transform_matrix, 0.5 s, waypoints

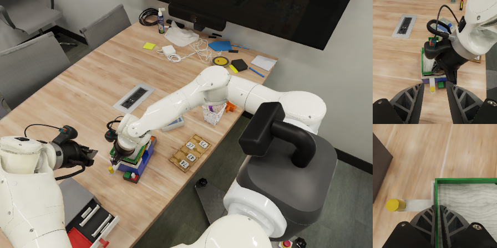R 524 60 131, 43 11 -89, 25 -97 0, 3. L 508 161 315, 11 -64 -76, -99 -16 0, 30. Camera 31 322 956, 34 -52 -78, -83 -56 1
right matrix: 0.864 0.255 0.434 0.524 0.229 -0.967 0.112 0.060 0.448 0.003 -0.894 0.131; gripper: 0.003
left matrix: 0.125 -0.986 0.106 0.508 -0.753 -0.164 -0.637 0.161 0.646 0.000 -0.763 0.315; gripper: 0.030

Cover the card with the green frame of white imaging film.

right matrix: 0.862 0.269 0.430 0.525 0.245 -0.963 0.111 0.060 0.444 0.010 -0.896 0.117; gripper: 0.000
left matrix: 0.124 -0.987 0.106 0.507 -0.753 -0.163 -0.638 0.161 0.647 -0.001 -0.763 0.315
